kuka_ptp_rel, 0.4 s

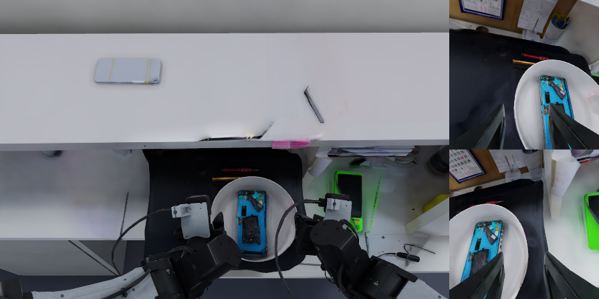R joints 45 60 22 -6 25 41, 251 -161 101, 76 17 -62, 0 -97 -26, 42. L joints -63 83 37 -1 -40 -56, 248 54 107, 81 -18 -56, -1 -96 29, 45. Camera 5 42 856, 49 -3 -87, -1 -100 3

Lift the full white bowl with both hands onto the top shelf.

R: PTP_REL {A1 0.02, A2 0.19, A3 0.32, A4 -0.24, A5 0.22, A6 0.05}
R: GRIP(43.4)
L: PTP_REL {A1 0.10, A2 0.31, A3 0.32, A4 -0.49, A5 0.05, A6 -0.29}
L: GRIP(44.6)
